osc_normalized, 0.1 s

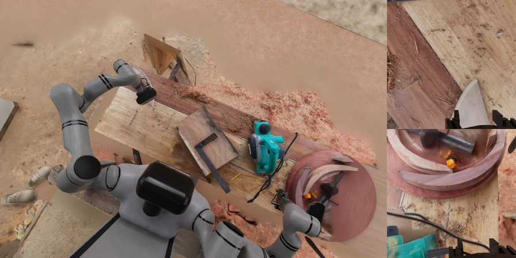R 148 -508 162, 3 -24 -97, -99 -14 0, 49. L 356 325 64, 0 1 -100, -82 57 0, 62. Camera 213 -33 1004, 8 4 -100, 42 -91 0

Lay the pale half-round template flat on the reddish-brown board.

[0.000, 0.000, 0.000, 0.000, 0.000, 0.000, -0.56, -0.003, 0.001, -0.008, 0.000, 0.000, 0.000, -0.97]
